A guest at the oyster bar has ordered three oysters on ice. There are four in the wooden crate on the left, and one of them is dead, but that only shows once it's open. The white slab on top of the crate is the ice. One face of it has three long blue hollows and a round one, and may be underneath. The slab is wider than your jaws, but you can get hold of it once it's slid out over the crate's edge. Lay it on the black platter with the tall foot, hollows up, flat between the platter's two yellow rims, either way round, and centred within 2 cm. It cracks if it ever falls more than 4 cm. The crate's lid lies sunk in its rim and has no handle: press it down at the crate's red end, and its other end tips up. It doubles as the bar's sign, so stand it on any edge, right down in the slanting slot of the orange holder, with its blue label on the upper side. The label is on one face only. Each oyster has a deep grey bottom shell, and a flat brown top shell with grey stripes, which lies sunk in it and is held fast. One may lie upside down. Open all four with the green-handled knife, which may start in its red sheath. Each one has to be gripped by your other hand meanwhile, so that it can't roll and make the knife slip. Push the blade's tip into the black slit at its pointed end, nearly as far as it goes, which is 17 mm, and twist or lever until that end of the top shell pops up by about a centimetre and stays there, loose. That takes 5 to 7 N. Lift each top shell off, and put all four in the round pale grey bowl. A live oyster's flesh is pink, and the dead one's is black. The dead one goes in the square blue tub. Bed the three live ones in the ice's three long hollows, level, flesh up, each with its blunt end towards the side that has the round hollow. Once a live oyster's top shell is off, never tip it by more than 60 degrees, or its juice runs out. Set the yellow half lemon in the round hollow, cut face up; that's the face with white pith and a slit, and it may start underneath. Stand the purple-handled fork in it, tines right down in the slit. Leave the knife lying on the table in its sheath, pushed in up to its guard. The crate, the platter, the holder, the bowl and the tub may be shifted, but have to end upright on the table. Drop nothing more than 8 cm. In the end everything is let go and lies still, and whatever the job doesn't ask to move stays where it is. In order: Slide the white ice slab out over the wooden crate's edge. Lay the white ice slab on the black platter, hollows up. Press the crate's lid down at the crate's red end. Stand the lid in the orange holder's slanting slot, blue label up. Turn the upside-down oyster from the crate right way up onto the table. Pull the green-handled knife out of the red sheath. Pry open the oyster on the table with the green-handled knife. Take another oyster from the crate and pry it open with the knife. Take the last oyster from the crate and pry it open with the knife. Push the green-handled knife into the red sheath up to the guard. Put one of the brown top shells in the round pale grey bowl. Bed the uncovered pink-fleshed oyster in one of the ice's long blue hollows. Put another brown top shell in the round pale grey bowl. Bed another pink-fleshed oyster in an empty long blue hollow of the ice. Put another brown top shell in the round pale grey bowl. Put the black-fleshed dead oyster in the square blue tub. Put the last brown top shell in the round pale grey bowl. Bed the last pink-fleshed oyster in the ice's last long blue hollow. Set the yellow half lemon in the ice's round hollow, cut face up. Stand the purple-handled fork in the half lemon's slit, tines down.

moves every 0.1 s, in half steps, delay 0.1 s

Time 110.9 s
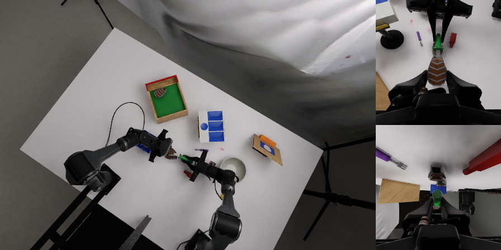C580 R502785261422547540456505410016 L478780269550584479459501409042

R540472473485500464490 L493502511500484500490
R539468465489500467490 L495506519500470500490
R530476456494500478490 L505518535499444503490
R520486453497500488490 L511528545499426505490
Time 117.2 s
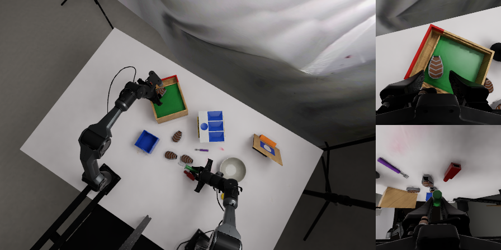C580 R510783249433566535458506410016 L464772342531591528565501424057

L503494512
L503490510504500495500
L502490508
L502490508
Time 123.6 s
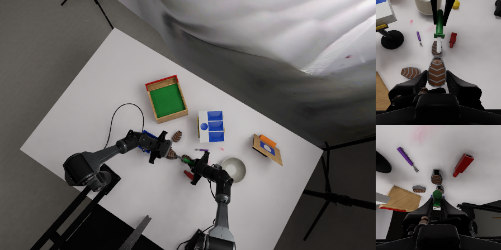C580 R508777257447578533459510410016 L478781268551584482461504408042

L503490493
L504492495
L502494496
L501496497
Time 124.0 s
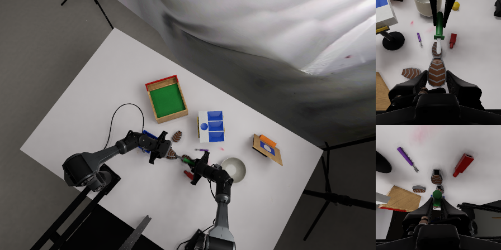C580 R508777257447578533459510410016 L479780268552584482460505408042

hold
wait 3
R498500501
R495500503498500501490
R492500507496498500490
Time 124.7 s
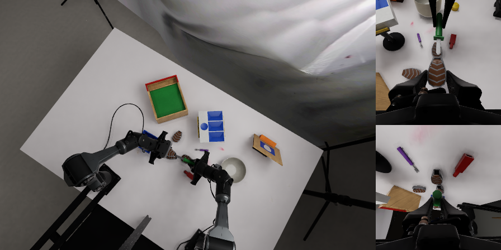C580 R508777257446578533459510410016 L479780268552583482460505408042

R489500509494498501490
R490504503
R492510495496496500490
R491510494
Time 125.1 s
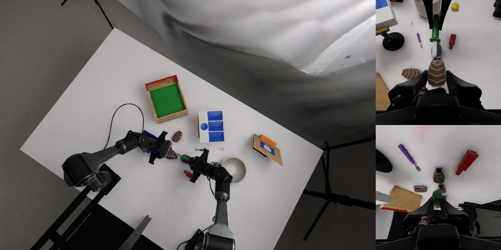C580 R507777260447578533457509410016 L479780268552583482460505408042

R491510494
R491508494
R491506494
R492504495
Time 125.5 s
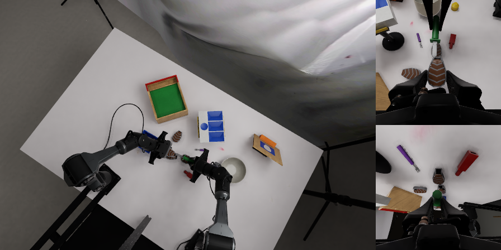C580 R507778260446578532458508410016 L479780268552584482460505408042

R492504495
R492504495
R494504494
R494502494
R495502496
R495502496
R495502496
R495500496
R495500496
R496500498
R496500498
R496500498
R496500498
R496500498
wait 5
R502500496
R506500494
R509500492
R514498489
R515492491498504501490
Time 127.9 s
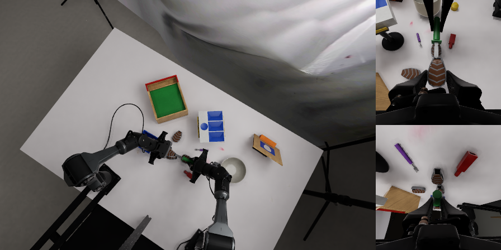C580 R506778259445578530460508409016 L479780267552583481460504409042

R521490496497508499490 L498502504
R521488496497508499490 L496502505
R521488496499508498490 L496502505
R522488498501506497490 L496502505
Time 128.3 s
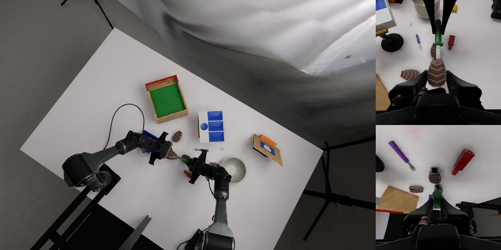C580 R505778258444578529460506408016 L479780267552583480459504409042

R523490500501506497490 L498502504
R523492500501506497490 L497504502
R523492500501506497490 L497504502
R523492500501506497490 L498502501
R521492499
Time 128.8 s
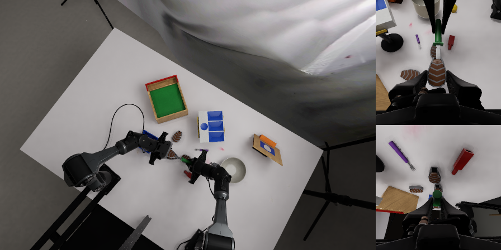C580 R505778258445578529460506409016 L479780267552583480459504409042

R516494500
R511496503 L498504501
R509500506
R509502506
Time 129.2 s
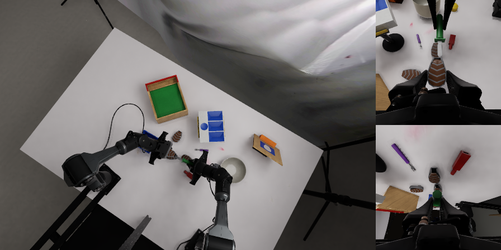C580 R506777257445578529460506409016 L479780267552583482459505409042

R506502506 L498502497
R506502506
R503502505
R503502505
R503502505
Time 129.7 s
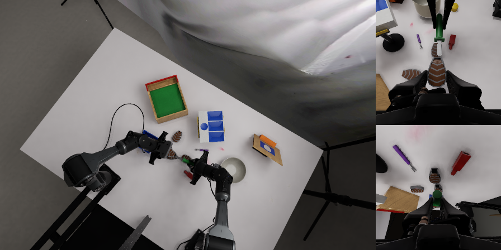C580 R507777257445578529459506409016 L479780267552583482459506409042

hold
hold
hold
hold
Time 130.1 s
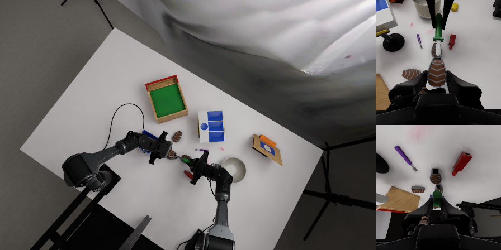C580 R507777257446578530459507409016 L479780267552583482459506409042

R497500502
R494498501499500498490
R492498502498502497490
R490498503
R493500504
R494502506
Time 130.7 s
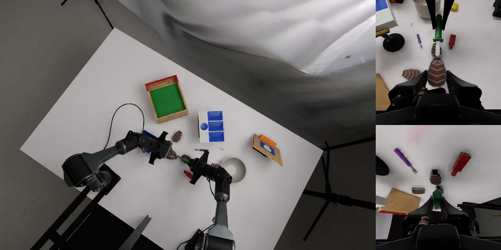C580 R507777257447580530457505410016 L479780267552583482459506409042

R496502505
R495502503
R494500501
R494500501
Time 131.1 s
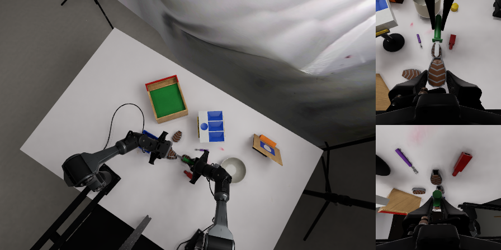C580 R507778258448580530456506410016 L479780267552583482460505409042

R494502501
R494500501
R494500501
R497500502
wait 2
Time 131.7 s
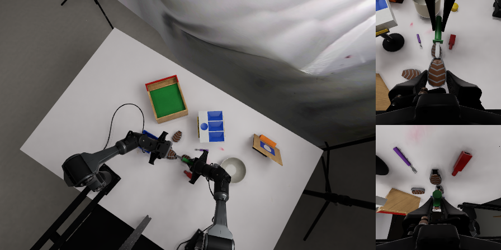C580 R507778258448580530457506410016 L479780267552583482459505409042

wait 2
R498500501
R497504499
R494506501501498502490
R491508501
R488506503
R484504505
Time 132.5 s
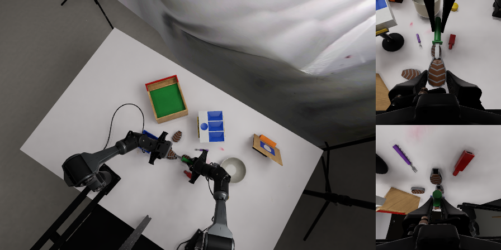C580 R506778258447579530458507409016 L479780267552583481459505409042

R483504506500500504490
R483504506501502506490
R489510505506502517490
R494514501510500524490
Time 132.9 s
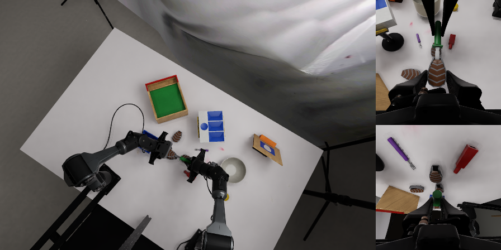C580 R503779259445578531459507409016 L479780267552583481460505409042

R496518498512498532490
R496518498514500534490
R495516496510500529490
R495514496509500527490
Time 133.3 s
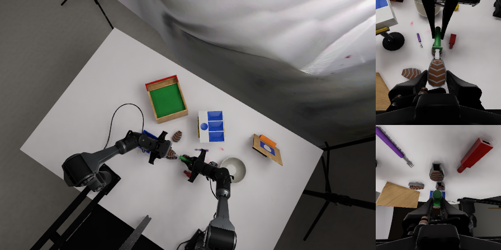C580 R503782260433565537458508409016 L479780268552583482460505408042

R495514496509498530490
R494514494508498528490
R494512494505500523490
R495508491504500519490
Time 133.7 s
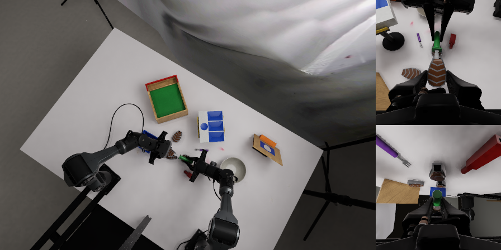C580 R502784261425553539458508410016 L479780268552583482460505408042

R497506490501500513490
R497504490498500508490
R497502490497500507490
R498502489496500505490
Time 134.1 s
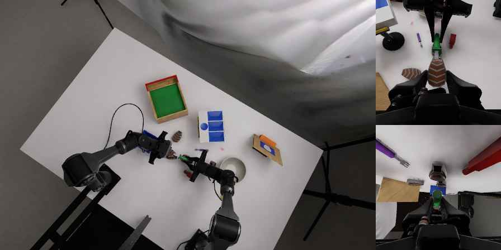C580 R502784261423550540458508410016 L479780268552583482460505408042

R498502489496500505490
R497502490
R498500492
R497500495
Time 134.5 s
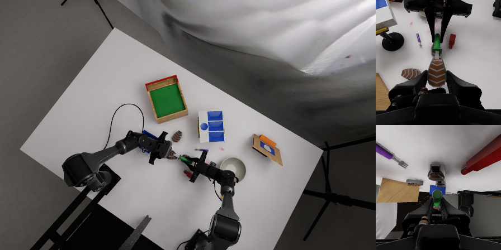C580 R502784260423549540458507410016 L479780267552583482460505409042

hold
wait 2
R505498497497500495490
R511496495494500490490 L498498504
R523492491490500480490 L495498503
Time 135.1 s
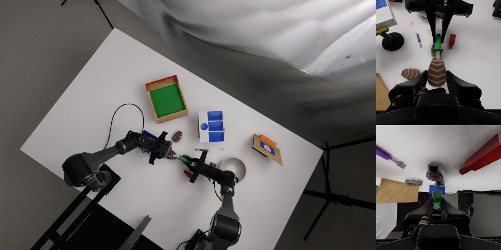C580 R502784260422549539457505410016 L479780267552583481460505409042

R533488489490500471490 L490498503
R539486491490500468490 L479508489502500503490
R538486493492500467490 L469518476503498505490
R528488500495500477490 L452540447503494510490
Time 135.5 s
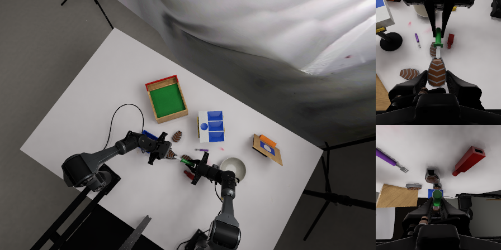C580 R505784256428561534459502409016 L477780266551584480459504409042

R520488506500502484490 L441558421504494514490
R512490512504502491490 L440566408504494514490
R508490514508500493490 L442566409504492514490
R508490514508500493490 L456552431505492511490
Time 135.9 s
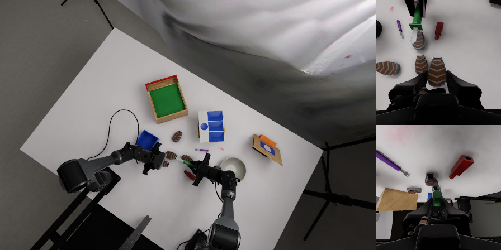C580 R507784255432566532459501409016 L469789253545587482460502408042

R508488514508500493490 L467540452505494509490
R507490512506502494490 L480530479503494505490
R504494507 L489526493
R502498503 L493528500
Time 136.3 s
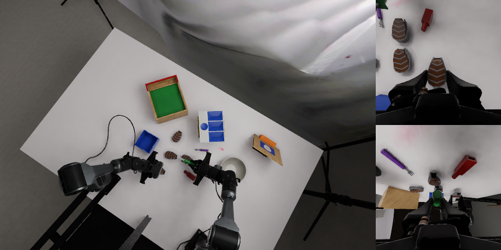C580 R509782257434567534458505409016 L465794245543589485464502407042

L490532499
L487530498
L487524498
L487518498
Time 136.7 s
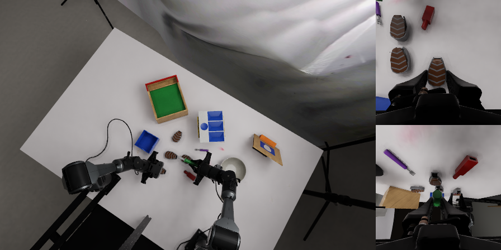C580 R509782257434567534458505409016 L465797246543589486465502407042

L486514497
L485514498
L485514498
L485512498
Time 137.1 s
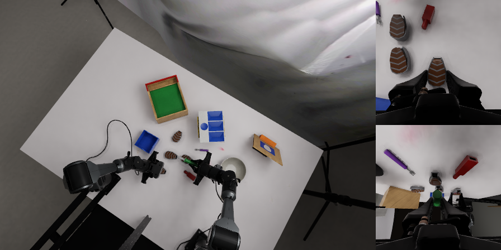C580 R509782257434567534458505409016 L465798246543589486464502407042

L487510498
L492506498
L496504498
hold
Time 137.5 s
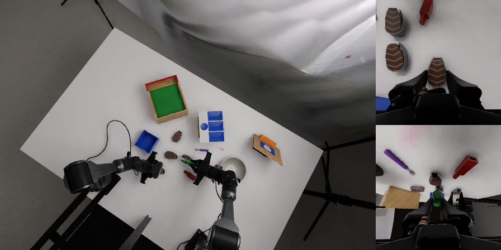C580 R509782257434567534458505409016 L464799245542590486464502407042

hold
hold
L500500500499500498517
L500500500499500498517
L501500502499500498514
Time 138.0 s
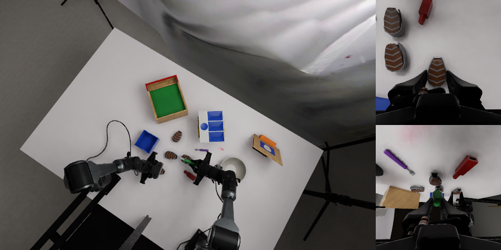C580 R509782257434567534458505409016 L464799245542590486464502407056

hold
hold
hold
hold
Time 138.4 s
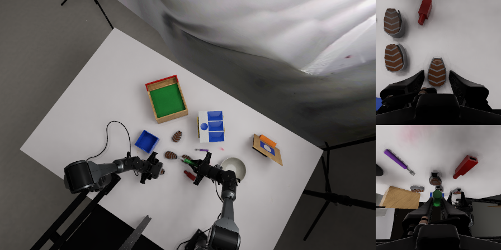C580 R509782257434567534458505409016 L464799245542590486463503407057

R511496495500502500490 L497492499
R522494489500506500490 L497484499
R551484476500516500490 L496472500
R578480460498524501490 L495460503
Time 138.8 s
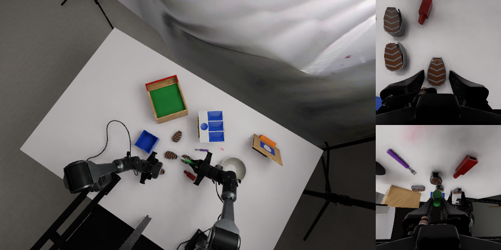C580 R510781257435567536456506410016 L463799245541590485464501407057

R610472445497534502490 L504450502503502498500
R627466435497538502490 L514444503
R613468436498534504490 L545448501503508498489
R595472440498530504490 L570452495503512498489
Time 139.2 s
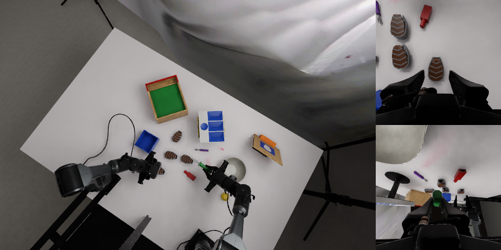C580 R529775250444568549440508421016 L463793245540590485463501407054

R558482458496518505490 L607464487503520498490
R532490469496512505490 L630480482503524501495
R511498479497504507490 L648502478503526501500
R501500486497502507490 L654516477503528501500
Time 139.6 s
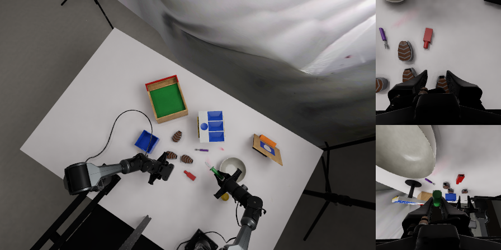C580 R540772244451568555431508428016 L480789244539590481453501412043

R495502489497500507490 L635520476503524501500
R494502490 L614516480503522501500
R494502490 L578508486503514501500
R495502491 L550502491503510501500
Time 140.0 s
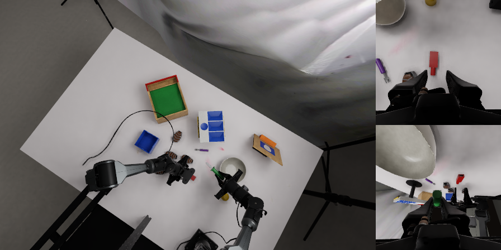C580 R541772244451567555430507429016 L500793241534591476442501418042

R496502493 L527496495
R497502495 L517492497
R498504497 L511490498
L511490498
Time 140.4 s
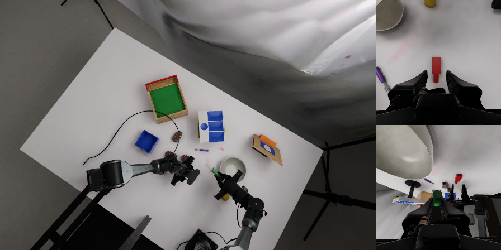C580 R540772243449567554430505428016 L504794240532592476440500420042

L511490498
L511490498
L508492498
L506494499
